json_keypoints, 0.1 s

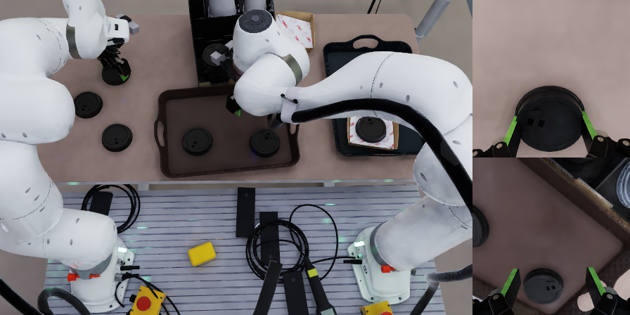R 382 -26 93, 0 0 -100, 68 -74 0, 87. L 553 389 12, 0 1 -100, -60 -80 0, 75. Camera -174 29 1066, 37 -1 -93, -2 -100 1
{"right": {"points": [382.3, -25.8, 213.0, 346.0, 13.4, 92.9, 418.4, -65.6, 93.1]}, "left": {"points": [553.1, 388.3, 132.2, 523.9, 350.8, 12.1, 581.2, 427.1, 12.3]}}

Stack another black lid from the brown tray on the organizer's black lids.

{"right": {"points": [328.8, -53.9, 196.7, 293.9, -14.2, 76.2, 365.3, -94.7, 77.1]}, "left": {"points": [552.9, 388.2, 132.2, 526.4, 354.1, 12.1, 578.6, 424.0, 12.4]}}
